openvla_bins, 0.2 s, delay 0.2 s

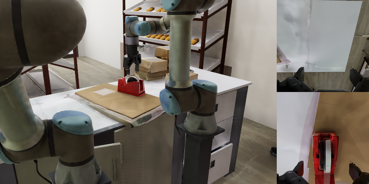R -34 -114 1437, 0 94 34, -56 28 -78, 88. L -471 -189 929, -29 70 65, -82 17 -55, 87. Camera 550, 0 -94 -34

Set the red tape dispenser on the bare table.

127 136 131 128 129 128 255 128 128 128 128 128 128 255
